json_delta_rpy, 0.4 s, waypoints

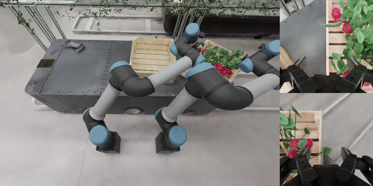R 476 -812 200, 38 -38 -84, -70 -71 0, 65. L 625 -412 203, 40 -40 -83, -70 -71 0, 85. Camera -151 9 832, 51 -2 -86, 0 -100 2

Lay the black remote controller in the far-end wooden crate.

{"right": {"position": {"x": -22.2, "y": -23.2, "z": 21.2}, "rotation": {"roll": -0.2, "pitch": -0.1, "yaw": 0.2}, "grip": 1.00}, "left": {"position": {"x": -0.8, "y": 22.5, "z": 28.5}, "rotation": {"roll": 0.1, "pitch": -0.4, "yaw": 0.6}}}
